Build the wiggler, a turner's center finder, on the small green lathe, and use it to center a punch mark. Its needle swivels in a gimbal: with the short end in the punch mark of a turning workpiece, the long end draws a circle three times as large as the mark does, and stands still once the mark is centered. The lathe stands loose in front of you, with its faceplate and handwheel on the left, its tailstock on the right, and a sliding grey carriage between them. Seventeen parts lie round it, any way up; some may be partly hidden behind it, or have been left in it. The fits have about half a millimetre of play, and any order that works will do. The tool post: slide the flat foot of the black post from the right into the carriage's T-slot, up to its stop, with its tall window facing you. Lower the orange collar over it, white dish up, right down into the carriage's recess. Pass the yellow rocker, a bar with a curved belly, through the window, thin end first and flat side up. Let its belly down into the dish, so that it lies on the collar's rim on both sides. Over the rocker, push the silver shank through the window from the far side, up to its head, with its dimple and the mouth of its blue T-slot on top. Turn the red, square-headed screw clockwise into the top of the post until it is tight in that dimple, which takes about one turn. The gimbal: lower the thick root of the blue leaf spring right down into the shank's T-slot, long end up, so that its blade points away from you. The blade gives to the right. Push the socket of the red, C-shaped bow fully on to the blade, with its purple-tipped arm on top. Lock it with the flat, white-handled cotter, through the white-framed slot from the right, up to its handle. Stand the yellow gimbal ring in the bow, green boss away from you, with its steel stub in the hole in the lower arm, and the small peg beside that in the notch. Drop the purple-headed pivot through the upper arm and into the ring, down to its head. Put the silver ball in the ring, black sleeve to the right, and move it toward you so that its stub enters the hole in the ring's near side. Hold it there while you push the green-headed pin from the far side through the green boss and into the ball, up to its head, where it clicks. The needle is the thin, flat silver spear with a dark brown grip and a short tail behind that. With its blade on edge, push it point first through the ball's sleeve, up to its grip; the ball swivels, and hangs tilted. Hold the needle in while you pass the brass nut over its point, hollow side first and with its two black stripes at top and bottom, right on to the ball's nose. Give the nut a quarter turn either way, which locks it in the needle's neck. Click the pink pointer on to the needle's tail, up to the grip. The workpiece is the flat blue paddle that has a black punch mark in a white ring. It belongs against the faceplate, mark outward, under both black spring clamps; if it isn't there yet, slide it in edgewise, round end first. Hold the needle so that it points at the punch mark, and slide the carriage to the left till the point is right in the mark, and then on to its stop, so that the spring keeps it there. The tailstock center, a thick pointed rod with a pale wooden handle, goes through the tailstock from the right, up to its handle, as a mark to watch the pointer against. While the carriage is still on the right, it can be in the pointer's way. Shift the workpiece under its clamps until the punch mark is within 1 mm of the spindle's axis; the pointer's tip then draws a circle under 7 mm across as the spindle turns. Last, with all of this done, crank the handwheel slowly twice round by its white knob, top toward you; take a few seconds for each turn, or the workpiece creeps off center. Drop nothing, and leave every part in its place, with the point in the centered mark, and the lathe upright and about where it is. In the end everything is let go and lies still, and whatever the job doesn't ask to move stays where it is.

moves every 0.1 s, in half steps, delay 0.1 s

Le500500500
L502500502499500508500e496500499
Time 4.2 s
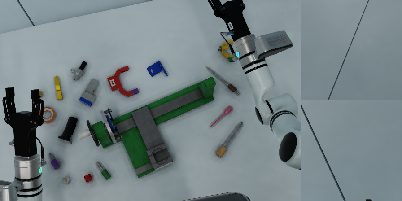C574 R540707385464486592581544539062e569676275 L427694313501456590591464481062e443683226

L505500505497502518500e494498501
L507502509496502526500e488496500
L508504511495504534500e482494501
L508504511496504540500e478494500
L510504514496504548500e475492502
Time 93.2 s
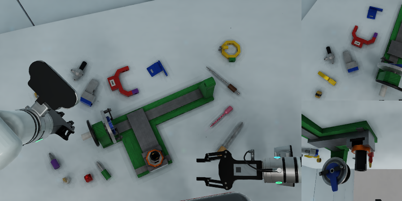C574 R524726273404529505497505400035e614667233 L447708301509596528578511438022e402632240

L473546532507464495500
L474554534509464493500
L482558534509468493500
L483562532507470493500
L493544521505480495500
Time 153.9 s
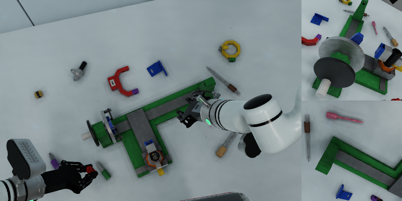C574 R516723311468590531444509418031e590631302 L462735274570568524562461432018e398640217

R493486519512468504500 L517438511476482486490
R497488520512468504500 L517438511474482486490
R498488522514468502500 L517442511474482486490
R497490522516468503500e530492487 L516444515474482488490
R495490519516468503500e531498485 L516450515474482488490
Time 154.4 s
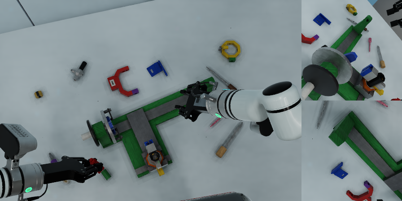C574 R514720315457585530470517406031e597626300 L466721276574564520565439454018e396632220

R497492516514470502500 L518454517476482486490
R498492514516470503500 L518462517474480486490
R495490515518470503500 L517464519472480485490
R496492514518470503500 L517468523474482486490
R496492514518470503500e520498487 L516474525474482486490e502510512
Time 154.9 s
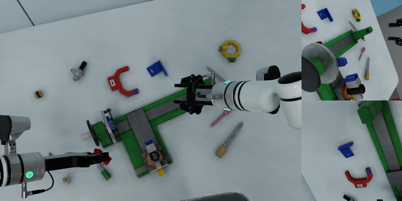C574 R512718318445579527501533406031e603623298 L471710281579558519561422487018e397627225

R496492512520470503500e522504487 L518478525474482484490e503518509
R499494508517472505500 L521482524474482484490
R499496506520470503500 L520486526474480484490
R496494510520472503500 L520488527474480484490
R495494505520472503500 L520496529472480483490
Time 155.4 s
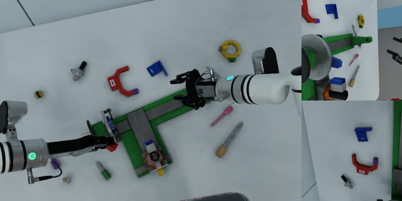C574 R510716320435572524525550417031e606622295 L475706287583552520548414519018e398631229

R497494506522472503500 L521496532474482484490e510538512
R497496504523472506500e516514488 L521500532474482484490e511544510
R500500502523472506500 L520506529474482486490
R498500500521474505500 L519508531472482485490
R494498497523474506500 L519506535474482484490
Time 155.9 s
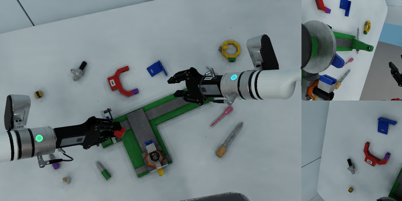C574 R510714321427565521541566437031e609624294 L479707295586546523533417545018e400637233

R495498495523474506500 L519512535474480484490e518548511
R495502491523474506500 L521514536472480483490e523552510
R495500493525474506500 L521520534472482483490
R495500491523476508500 L521520536474482484490
R497502491523476508500 L522518538474480484490
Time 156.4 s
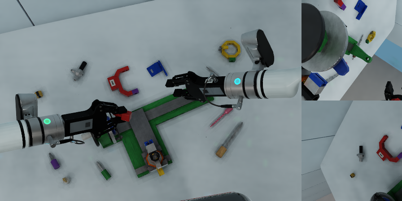C574 R508713319419556515550581469031e611630291 L482712306587540529509430571018e406648238

R498504489525476508500e498516500 L521520536472480483490
R496502489525476508500e493514503 L520520538472482483490e536544516
R493498493519482509500 L521518536474484484490e536544514
R495500495515486506500 L517514519485490490490
R497504493511490506500 L514510516489492492490
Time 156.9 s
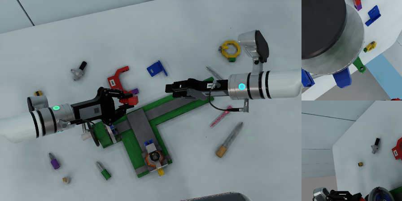C574 R508714317413548510548588496031e612634289 L486717314587536534489448585018e413656242

R497500493513488506500 L509508522485488492490
R497502491512488504500e491504509 L511508520487490492490
R497500495512490504500e488498510 L509508518489492492490
R494496501506496503500 L509504509493496495490
R495498495513488506500 L508498503
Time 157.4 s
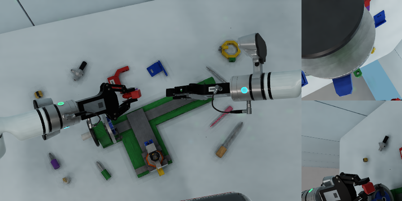C574 R508713316411544507545589510031e611637290 L487720318586535537479458588018e416658244

R496502489523478508500 L504498501e505510495
R496504489525478508500 Le505512493
R494500489527478510500 L503502496
R494500487527476510500
R496502487525476510500e473516514 L502496502
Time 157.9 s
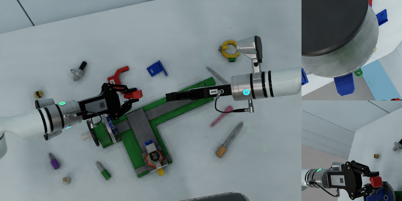C574 R507714314407537499534586537031e609641290 L488720318586535537479458588018e417659244

R495502491513486506500e479504515
R492496501
R494498499
hold
hold
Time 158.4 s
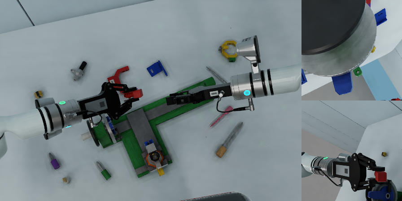C574 R507714313406535494528584546031e605643292 L488719318586535537479458588018e417659244

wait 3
R476502510
R452506521
R461502514
R466502511
R465506517
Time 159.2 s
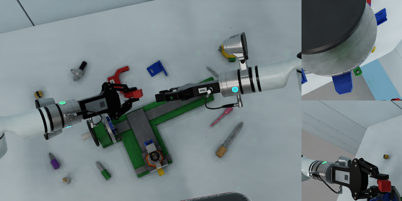C574 R500715315406534494528584546031e601645294 L488719318586535537479458588018e417660244

R461504514
R477502506
R481504503
R481506503
R479504503
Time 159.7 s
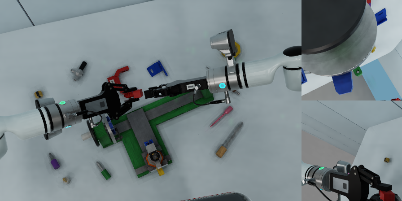C574 R493716317406535494528584547031e595647296 L488719318586535537479458588018e417660244

R483504503
R486504502
R486504500
R486504500
R488504502
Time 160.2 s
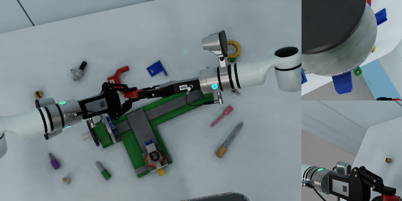C574 R490717317406535494528584546031e593648296 L488719318586535537479458588018e417660244

R491502503
R496500501
R500498502498500500469
R500498502498500500469
R500500502500500500482
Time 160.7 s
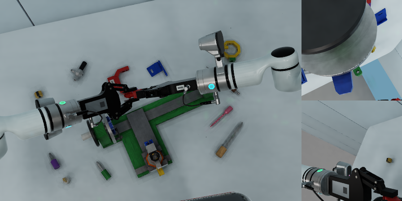C574 R489717317406534493528584546018e591649296 L488719318586535537479458588018e417660244

R500500502500500500483
R500500502500500500483
hold
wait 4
L500500500500500500514
L500500500500500500511
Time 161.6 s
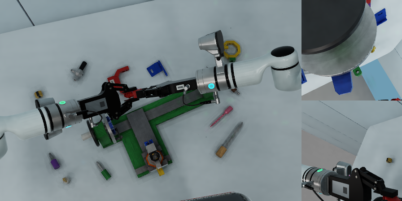C574 R489717318406534493528584546018e591649296 L488719318586535537479458588019e417660244

L500500500500500500508
hold
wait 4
L477492490
L455482481
L446486469499492496500
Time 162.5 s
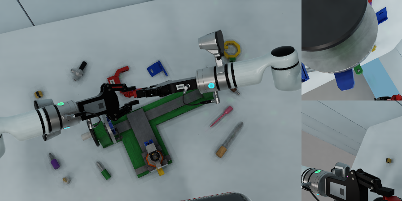C574 R489718318406535493528584546018e592648297 L484718316586535537479458588028e415660239

L456490459497486491500
R507506471500502486490 L477508444494476487500
R513510443501502470490 L491516442493468483500
R523508433502502464490 L499522433491468480500
R525510445504504462490 L500522435491466480500
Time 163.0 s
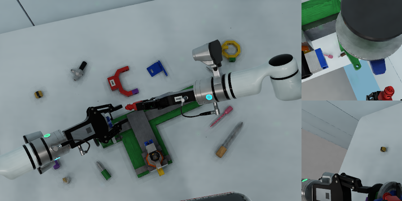C574 R490720307413550494542579545018e594640298 L480718302581526552457465583028e410662220

R524510441502504462490 L500514462494480487500e526528423
R520508440502502464490 L498506489497494495500e517514472
R517506444504502464490 L499496504
R514506448504502464490
R511506457504500464490
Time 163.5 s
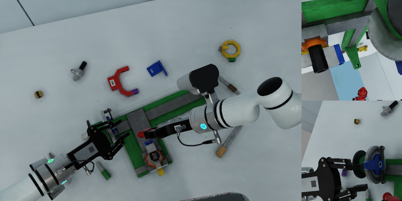C574 R496723292435576497568560543018e587624303 L481720297578523558449470580028e413666208

R508508463502500464490
R505508470500502464490
R502508476502500464490
R501510484502500464490
R500510488502500464490
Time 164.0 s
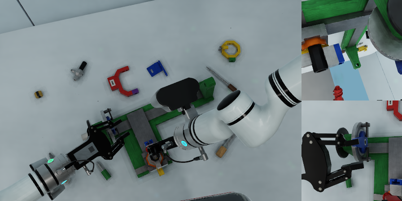C574 R498725285460592498583537542018e566614306 L480720298578523558449470580028e413666208

R499510492502502464490
R499510492500502464490e426516482
R499510492500504464490e438542484
R510516489500506462490
R508516491500502476490
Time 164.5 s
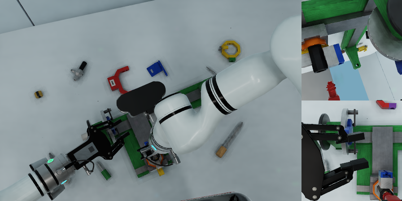C574 R498728284492600499591507540018e546614301 L480720298578523558449470580028e413666208

R497514491499500492490e490538498
R502514498e509542508
R506518499
R504514499
R500508500
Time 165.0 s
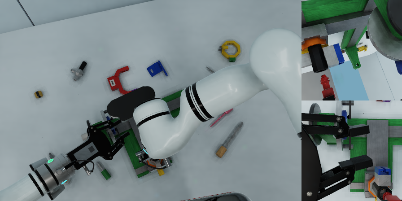C574 R499731283500600499592501540018e541621300 L480720298578523558449470580028e413666208

Re504516503
Re504514503
hold
hold
hold
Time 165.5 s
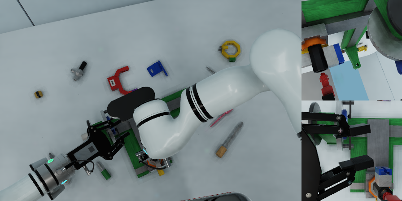C574 R498732283499600499592501540018e542623300 L480720298578523558449470580028e413666208

R502502498
R502504498496502499490
hold
Re508512503
Re506510503
hold
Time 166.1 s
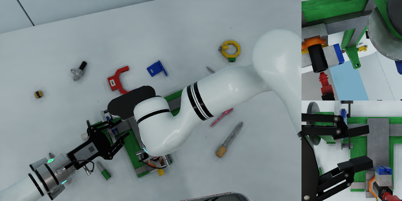C574 R499732283500600498592501539018e542625300 L480720298578523558449470580028e413666208

hold
R500502500
R500504500
R500504500
R500504500
R498506502e510526502
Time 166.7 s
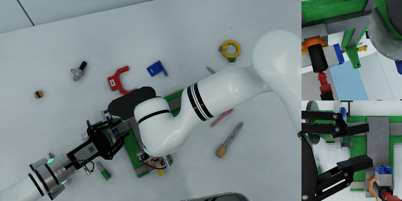C574 R499733282500600498592501539018e543626300 L480720298578523558449470580028e413666208

R498506502e510528502
R502510498
R502510498
R500512500
R500514500
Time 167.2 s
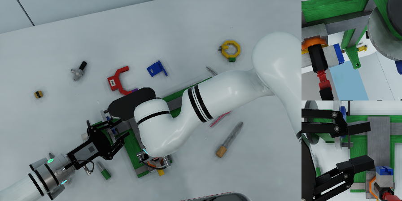C574 R499734283500600498592501539018e544630300 L480720298578523558449470580028e413666208

R498510500e506518499
R498504500e506516501
R500500500
hold
R500498500
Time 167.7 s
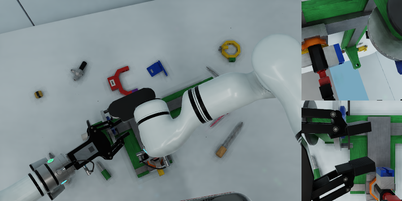C574 R499736283500600498592501539018e544632300 L480720298578523558449470580028e413666208

hold
R500498500500518500490
R500502500500534500490
R500506502500536500490
R498508500500538500490
R500504500500538500490
R500498500500538500490
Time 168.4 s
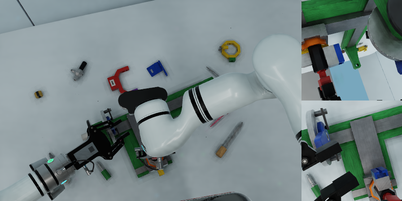C574 R498736283499600498600501505018e545633300 L480720298578523558449470580028e413666208

R500492500500538500490e510510502
R500490502500538500490e510510502
R502500502500538500490
R502506500500538500490
R498508500500538500490
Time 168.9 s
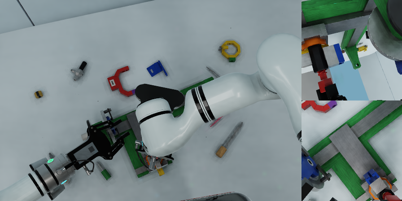C574 R499735283499600499596501472018e546634300 L480720298578523558449470580028e413666208

R498508500500538500490
R498508500500538500490
R498508500500538500490
R500504500500538500490
R500498500500536500490
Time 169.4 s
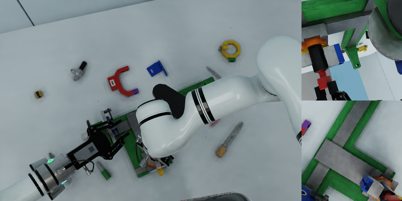C574 R498736283498600499577501436018e546636300 L480720298578523558449470580028e413666208

R500492500500536500490
R500492500500538500490
R500498502500538500490
R500504502498538500490
R500506500498538500490
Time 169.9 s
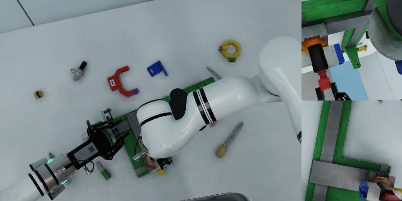C574 R498736283498600500550500413018e547637300 L480720298578523558449470580028e413666208

R500508500500538500490
R500508500500538500490
R500506500500538500490
R500500500500538500490
R502492500500538500490
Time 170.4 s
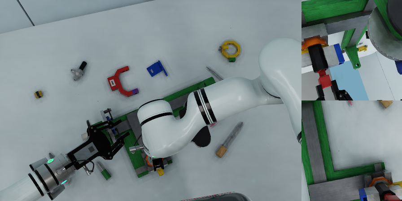C574 R498736283498600500514500401018e548638300 L480720298578523558449470580028e413666208

R502492500500538500490
R500498502500538500490
R500502500500538500490
R500504500500538500490
R500506500500538500490
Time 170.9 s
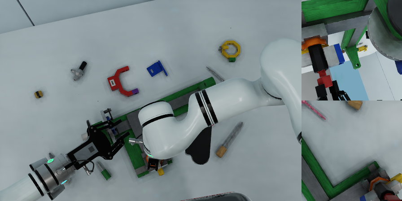C574 R498736283498600501478501403018e548640300 L480720298578523558449470580028e413666208

R500508500500538500490
R500506500500536500490e505522495
R502500500500538500490e507518495
R502496500498540500490
R502494500498538500490
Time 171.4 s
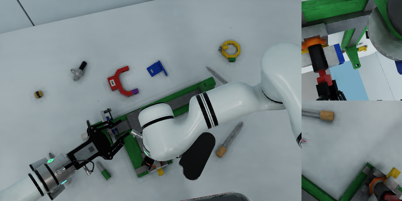C574 R498736283499600501447501415018e549643299 L480720298578523558449470580028e413666208

R500500502500538500490
R500504500500538500490
R502506500500538500490
R502508500500538500490
R502506500500536500490
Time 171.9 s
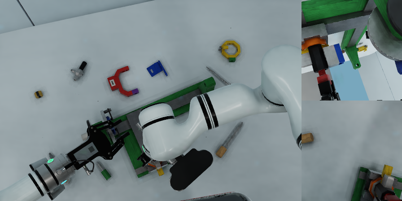C574 R498737284499600501418500443018e549645298 L480720298578523558449470580028e413666208

R500498500500538500490
R502492500500538498490
R502492500500538498490
R502498500500538500490
R502502500500538500490
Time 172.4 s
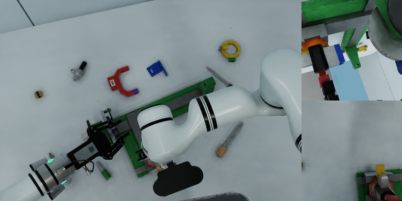C574 R498737284500600502403500476018e549647298 L480720298578523558449470580028e413666208

R502504500500538500490
R500506500500538500490
R500508500498538500490
R502506500498538500490
R502500500500540500490
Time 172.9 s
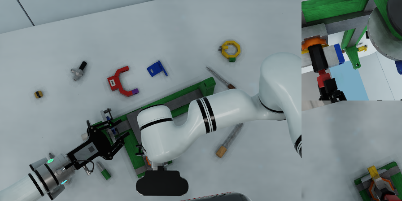C574 R498737284500600501401500512018e549649297 L480720298578523558449470580028e413666208

R502494500500540500490
R502492500500538500490e498494502
R500498500500538500490e496494501
R500500500500536500490
R502504500500538500490
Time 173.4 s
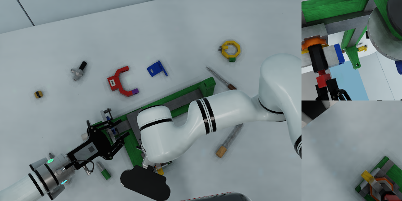C574 R499737284501600501412500547018e549650296 L480720298578523558449470580028e413666208

R502506500500538500490
R502508500498538498490
R500506500498540498490
R502500500500540500490
R502494498500538500490
